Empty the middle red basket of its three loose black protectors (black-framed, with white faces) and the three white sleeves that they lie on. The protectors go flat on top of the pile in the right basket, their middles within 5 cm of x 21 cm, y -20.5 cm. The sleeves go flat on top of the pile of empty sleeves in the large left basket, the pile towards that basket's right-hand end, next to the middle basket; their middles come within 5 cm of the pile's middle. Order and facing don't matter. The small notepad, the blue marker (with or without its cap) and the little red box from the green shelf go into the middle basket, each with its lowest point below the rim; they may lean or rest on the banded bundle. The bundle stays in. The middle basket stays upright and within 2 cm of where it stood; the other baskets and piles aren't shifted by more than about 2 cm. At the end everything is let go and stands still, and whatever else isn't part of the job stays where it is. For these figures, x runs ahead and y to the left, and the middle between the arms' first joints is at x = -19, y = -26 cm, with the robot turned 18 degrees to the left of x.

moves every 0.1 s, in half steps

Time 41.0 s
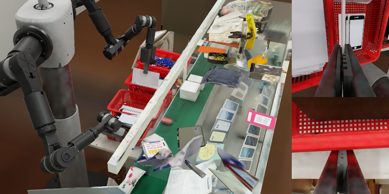C537 R466830595519588543591500459000e413758487 L501786686487593467464464414001e460774751

L531526562e490504530
L520534540
L507536521
L501530508
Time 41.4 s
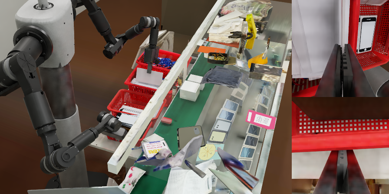C537 R466830595519588543591500459000e413758487 L506792695488594467465465413001e458775757

L498520500500500502511
L497512496500500502511
L500512500500500500517
L501516504500502500512
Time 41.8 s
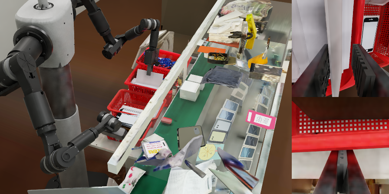C537 R466830595519588543591500459000e413758487 L506795695487593467465464413023e456776757

L504526514
L507534523e481512507
L508540525e479514507
L507542521
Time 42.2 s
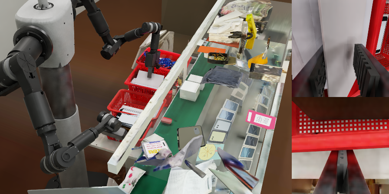C537 R466830595519588543591500459000e413758487 L508802699487593467464464414024e453778759

L508532525
L508524527
L510512531
L511502533
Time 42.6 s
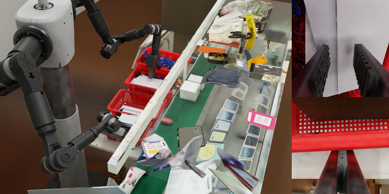C537 R466830595519588543591500459000e413758487 L510807704487593467464464414024e452778763

L510486527
L509472521
L508480511
L505494503e501502492
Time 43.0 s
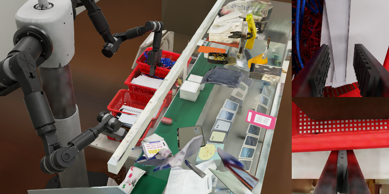C537 R466830595519588543591500459000e413758487 L511804708486593467464464414024e453777765

Le497504490
hold
hold
hold
L499486496
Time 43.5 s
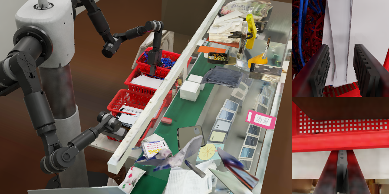C537 R466830595519588543591500459000e413758487 L511803708486594468465465413024e454777763

L497472494
L492464471506498497540
L487462451511496494540
L479476422517498494538
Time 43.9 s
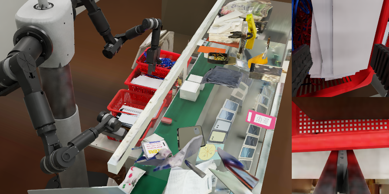C537 R466830595519588543591500459000e413758487 L509797702489596474467472410068e456776757

L472492403521498491518
L465498384525498490500e507500390
L460500374529496490500e506492374
L453514369523498493500
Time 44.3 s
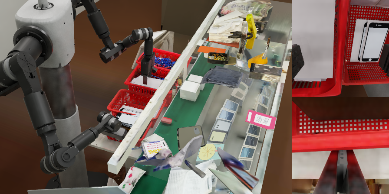C537 R466830595519588543591500459000e413758487 L502797679498600493470493405079e458776737

L454530375517500494500
L457546399510502497500
L462554419
L473542449e492502485
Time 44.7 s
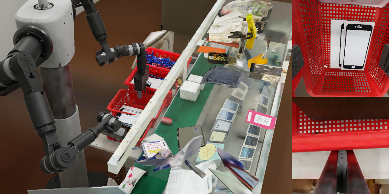C537 R466830595519588543591500459000e413758487 L496805661501600499470499405079e455775724

L482526470e501498496
L495514491
L498504498
hold
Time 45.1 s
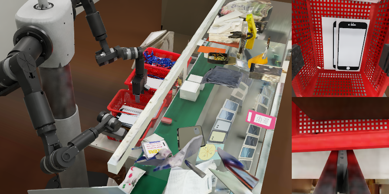C537 R466830595519588543591500459000e413758487 L493809656500600499469499405079e455776723

hold
L492512501502500500494
L486526502502500500494
L466558505500504500487
L451582509500506500487
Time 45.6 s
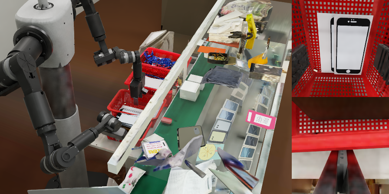C537 R466830595519588543591500459000e413758487 L489817657501600499468500405066e451779726

L443596514502506502487
L445594514500506502487
L465578511500504502487e445532514
L483566508502502502487e454522501
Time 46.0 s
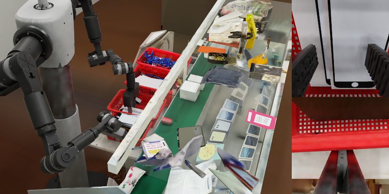C537 R466830595519588543591500459000e413758487 L481834659501600500464500407047e442786732

L488542500500498502487
L496522503500500502487
L501510508500500500491
L506502515e486506502
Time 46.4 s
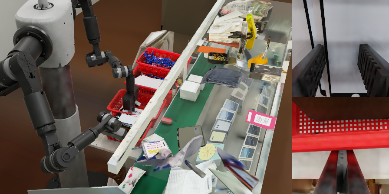C537 R466830595519588543591500459000e413758487 L480838659501600499464500407033e439787732

L508502525e485508508
L508502531
L508502531
L507502523
